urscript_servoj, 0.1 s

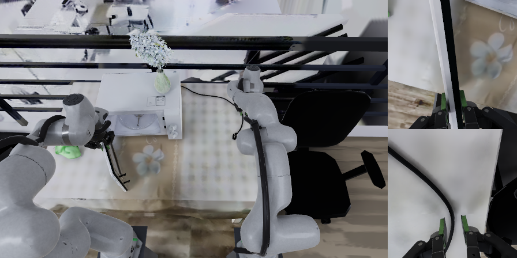R joints 5 63 -10 -57 9 114 -8, 750 -322 27, -11 -2 -99, 9 -100 1, 28. L joints -16 -29 29 -151 17 124 -25, 376 398 247, -1 0 -100, 44 -90 -1, 22. Camera -140 -28 1201, 55 1 -84, 2 -100 0
servoj([0.0853, 1.1015, -0.1735, -1.0034, 0.1554, 1.9884, -0.1390]) # right
rq_move(173) # right
servoj([-0.2866, -0.5046, 0.5055, -2.6298, 0.2940, 2.1577, -0.4358]) # left
rq_move(192) # left

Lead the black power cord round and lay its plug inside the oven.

servoj([0.0839, 1.1186, -0.1724, -0.9860, 0.1583, 1.9842, -0.1249]) # right
rq_move(172) # right
rq_move(254) # left
